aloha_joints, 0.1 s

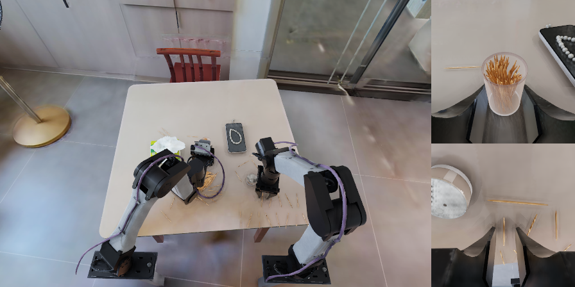R joints 16 99 55 -42 2 27, 252 -199 15, 8 -2 -100, -19 -98 0, 25. L joints -38 139 52 87 -30 1, 460 32 26, 99 -14 1, -14 -99 -1, 42. Camera -101 -18 869, 57 1 -82, 2 -100 1
[-0.662, 2.418, 0.916, 1.511, -0.520, 0.021, 0.48, 0.273, 1.721, 0.960, -0.737, 0.040, 0.465, 0.29]

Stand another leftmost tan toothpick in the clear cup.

[-0.662, 2.418, 0.916, 1.511, -0.520, 0.021, 0.38, 0.276, 1.753, 0.962, -0.704, 0.041, 0.469, 0.25]
